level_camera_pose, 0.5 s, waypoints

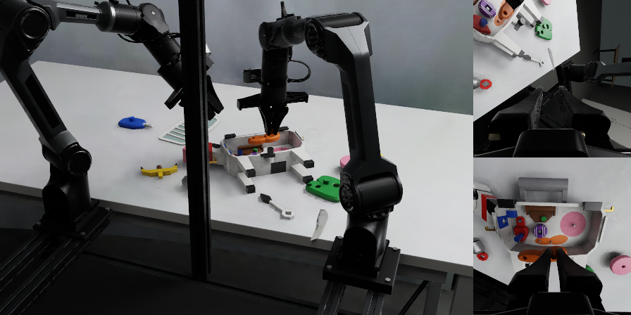R 76 638 1282, -4 100 2, 95 3 30, 9. L -51 526 1146, 69 67 -28, 53 -73 -42, 23. Camera 740, 0 49 87, 100 0 0
R519659571496600502595503530009 L487632537569567472553427458023

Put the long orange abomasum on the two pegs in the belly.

R521666571500600500596500528000 L487632537569567472553427458024
